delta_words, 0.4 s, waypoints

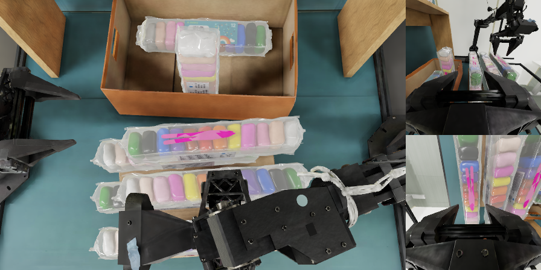R 25 529 0, 0 100 0, -4 0 100, 64. L -203 500 163, 100 0 1, 1 -4 -100, 64. Camera 795, -1 96 27, 100 1 0

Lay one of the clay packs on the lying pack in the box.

R left 1 down 58 near 4 ccw 1 L right 4 up 1 tipleft 1
